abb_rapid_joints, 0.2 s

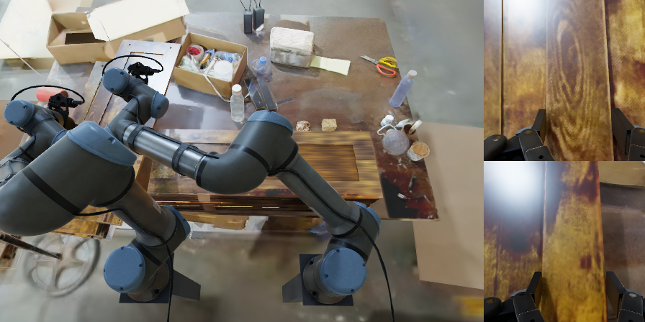R joints -29 -142 -48 -67 65 65, 642 336 245, 46 -5 -88, -13 -99 -1, 62. L joints -38 -97 -119 -42 71 57, 491 571 243, 38 -5 -92, -13 -99 0, 62. Camera -103 -38 1174, 46 2 -89, 1 -100 -2
T_ROB_R: MoveAbsJ [-29.5,-142.5,-48.2,-67.3,64.7,64.7], vmax, fine, tool0;
T_ROB_R: g_MoveTo 61.7;
T_ROB_L: MoveAbsJ [-38.2,-96.9,-119.1,-42.1,70.7,56.6], vmax, fine, tool0;
T_ROB_L: g_MoveTo 61.7;

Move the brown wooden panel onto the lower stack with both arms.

T_ROB_R: MoveAbsJ [-28.7,-144.3,-44.6,-69.4,64.3,65.6], vmax, fine, tool0;
T_ROB_R: g_MoveTo 22.2;
T_ROB_L: MoveAbsJ [-36.7,-97.7,-117.8,-43.1,70.3,58.2], vmax, fine, tool0;
T_ROB_L: g_MoveTo 21.4;
